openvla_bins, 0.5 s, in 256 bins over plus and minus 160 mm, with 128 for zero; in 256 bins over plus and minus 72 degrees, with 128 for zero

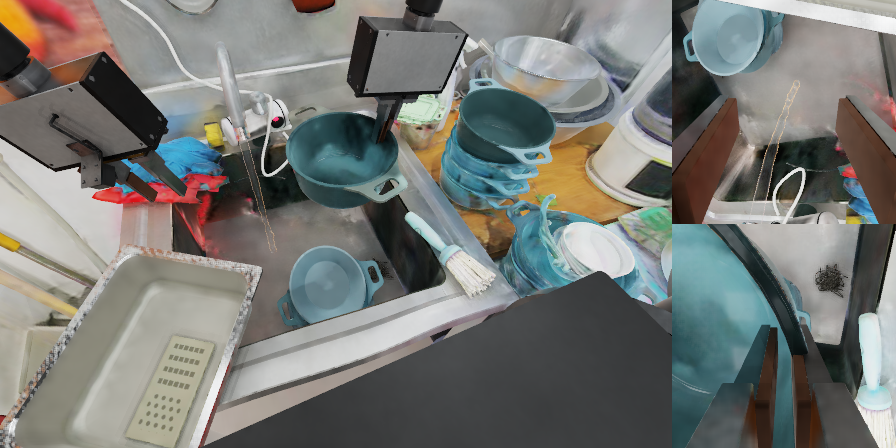R 73 -148 528, -17 63 76, 92 -18 36, 5. L -231 -46 426, 27 50 82, -96 13 24, 41. Base. Head -22 53. Camera 772, 1 -61 -79

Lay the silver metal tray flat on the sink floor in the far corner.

220 86 126 131 145 153 0 46 175 118 117 144 134 141 128 128 128 128 128
